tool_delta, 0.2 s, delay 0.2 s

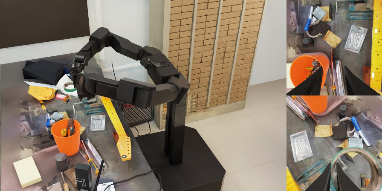R -399 1076 1667, -18 77 -61, -96 0 28, 9. L -310 1004 1437, -29 90 31, 91 16 39, 38. Base. Camera 1267, 0 56 83, 100 0 0

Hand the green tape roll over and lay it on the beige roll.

R502462495513500487491 L538517510495518494499 B500500500
